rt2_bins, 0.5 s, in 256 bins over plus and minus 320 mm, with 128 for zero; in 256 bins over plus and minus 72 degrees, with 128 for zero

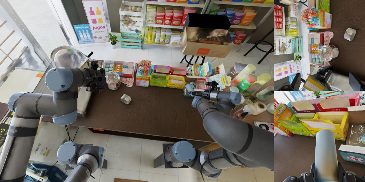R 431 -508 169, 55 45 -70, 22 -89 -39, 42. L 334 140 509, 64 -15 -75, -75 10 -66, 88. Camera -120 -49 1085, 53 -2 -85, -1 -100 1

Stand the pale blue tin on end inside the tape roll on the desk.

0 108 86 146 143 135 78 249 128 128 128 128 128 128 0
